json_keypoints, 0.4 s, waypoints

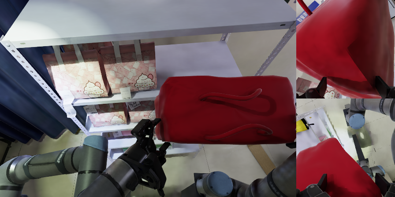R 84 -383 1653, 9 42 -90, -96 27 3, 88. L 87 -27 1636, 76 -57 -32, -57 -33 -75, 88. Camera -114 -5 2126, 55 5 -83, 3 -100 -4
{"right": {"points": [73.2, -433.3, 1761.3, 135.7, -397.1, 1651.4, 32.1, -368.2, 1654.6]}, "left": {"points": [-3.6, 41.0, 1673.9, 57.0, -45.0, 1595.0, 117.9, -9.1, 1676.1]}}

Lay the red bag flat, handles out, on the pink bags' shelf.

{"right": {"points": [69.7, -432.6, 1784.4, 148.6, -398.4, 1685.0, 46.0, -368.5, 1672.0]}, "left": {"points": [15.5, 35.3, 1674.9, 85.6, -52.6, 1606.6, 134.9, -15.9, 1695.0]}}
